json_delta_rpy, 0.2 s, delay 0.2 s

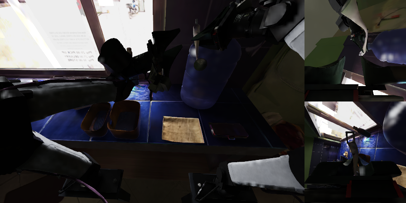R 353 -131 418, 74 61 -29, 16 -58 -80, 18. L 298 -57 430, 7 -94 33, 34 -29 -89, 55. Camera -81 0 555, 69 5 -72, 5 -100 -2

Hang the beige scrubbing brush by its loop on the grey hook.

{"right": {"position": {"x": 13.0, "y": -41.6, "z": 1.4}, "rotation": {"roll": -6.7, "pitch": -4.9, "yaw": -3.9}, "grip": 0.00}, "left": {"position": {"x": -0.7, "y": 7.0, "z": -1.3}, "rotation": {"roll": -0.3, "pitch": 0.0, "yaw": -0.1}}}
